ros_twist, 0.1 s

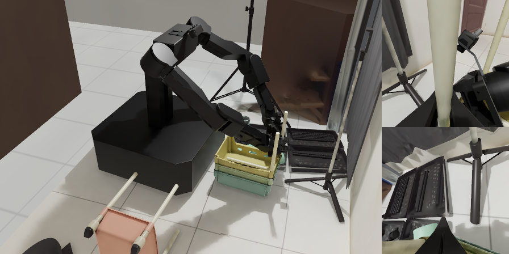R 692 74 200, 70 49 -52, 27 -85 -45, 0. L 669 94 263, 65 -75 -12, -76 -65 0, 13. Base. Camera 894 -1522 1403, -35 75 -56, 91 42 0

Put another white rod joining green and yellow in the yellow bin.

right_twist: {linear: {x: 0.000, y: 0.000, z: 0.000}, angular: {x: 0.00, y: 0.00, z: 0.00}}
right_gripper: {position: 0.000}
left_twist: {linear: {x: 0.016, y: -0.006, z: 0.030}, angular: {x: -0.04, y: -0.07, z: 0.04}}
left_gripper: {position: 0.000}
cmd_vel: {linear: {x: 0.000, y: 0.000}, angular: {z: 0.00}}
